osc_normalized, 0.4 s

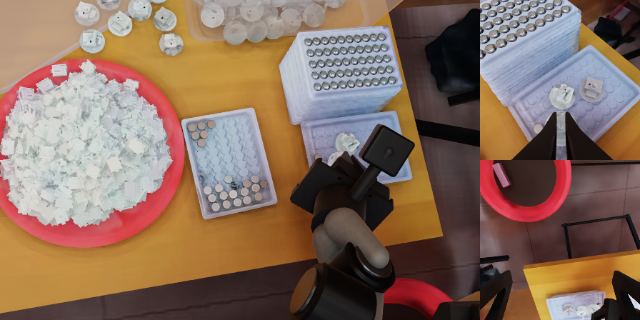R 312 -174 160, 0 4 -100, 1 100 4, 90. L 517 -94 63, 69 -39 -61, -50 -87 -1, 7. Camera 368 183 710, 22 -21 -95, -4 -98 20

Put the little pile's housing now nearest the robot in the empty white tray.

[0.000, 0.000, 0.000, 0.000, 0.000, 0.000, -0.99, 0.004, -0.005, -0.055, 0.000, 0.000, 0.000, 1.00]
